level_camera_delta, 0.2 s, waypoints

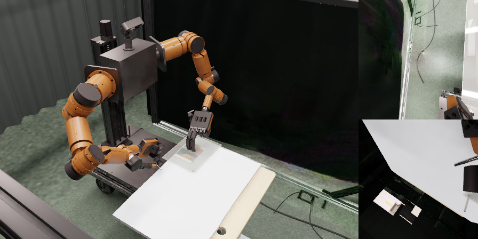R -120 1309 1426, 59 55 -59, -74 8 -67, 0, tips -94 -88 132, -85 -94 129, -43 -76 100, -37 -90 42, -19 -109 34. L 130 1319 1742, 16 91 39, 25 35 -90, 151, tips -95 46 167, -185 204 102, -161 229 98, -37 91 43, -18 109 35. Camera 1351, 0 56 83, 100 0 0

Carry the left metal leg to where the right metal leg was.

R520480505524513506500t499500500i500500500r500500500l500500500 L500500500t500500500i501499500m500499500r500500499l500500499
